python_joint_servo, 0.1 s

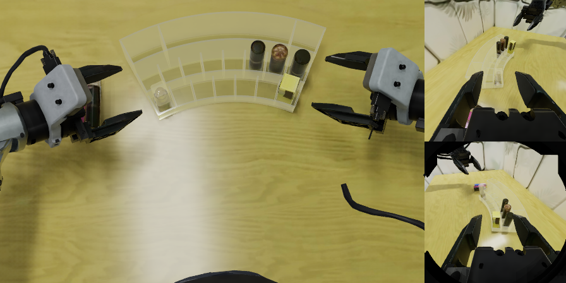R joints -36 -51 7 19 32 8 69, 333 -156 127, 40 83 -38, 90 -44 0, 55. L joints -67 63 -66 26 -66 -7 -55, 352 92 126, 28 -89 -36, -95 -30 -1, 55. Camera 107 14 954, 20 -3 -98, -12 -99 0
right.servo_j([-0.629, -0.885, 0.117, 0.326, 0.551, 0.138, 1.203])
right.gripper.move(0.055)
left.servo_j([-1.174, 1.104, -1.158, 0.458, -1.145, -0.116, -0.954])
left.gripper.move(0.055)

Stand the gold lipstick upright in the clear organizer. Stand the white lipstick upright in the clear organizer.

right.servo_j([-0.626, -0.889, 0.108, 0.326, 0.559, 0.145, 1.204])
left.servo_j([-1.178, 1.107, -1.158, 0.445, -1.148, -0.103, -0.949])
